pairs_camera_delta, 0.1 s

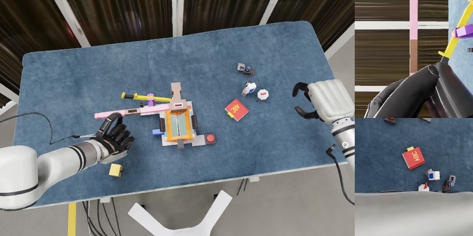R 336 -47 643, -49 6 87, -22 -98 -5, 26, tips -18 97 109, -35 119 134, -30 86 77, -42 86 60, -61 81 54. L -154 -11 616, 13 -93 35, -1 36 93, 9, tips 8 95 105, 32 108 137, 31 83 84, 45 84 67, 61 81 58. Camera 760, 0 -36 -93

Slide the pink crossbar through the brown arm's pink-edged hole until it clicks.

R: position x=+0 y=+0 z=+0 rotation rx=+0.1 ry=+0.0 rz=+0.0 grip=+6 thumb thumb_x=+0 thumb_y=+0 thumb_z=+0 index index_x=+0 index_y=-1 index_z=+0 ring ring_x=+0 ring_y=+0 ring_z=+0 | L: position x=+6 y=-1 z=-1 rotation rx=+0.2 ry=+0.2 rz=+0.1 grip=-9 thumb thumb_x=+0 thumb_y=+0 thumb_z=+0 index index_x=+0 index_y=+0 index_z=+0
